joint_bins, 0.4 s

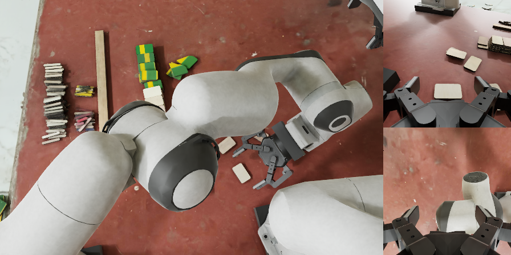R joints -8 -37 -14 -145 -9 107 29, 323 -427 357, -2 0 -100, -100 -1 2, 85. L joints -53 71 -33 -61 24 65 119, 155 -196 36, -25 83 -51, 95 31 4, 85. Camera 6 -21 966, 30 -7 -95, -23 -97 0

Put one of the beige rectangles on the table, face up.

128 128 128 128 128 128 128 255 127 131 128 131 129 128 129 255
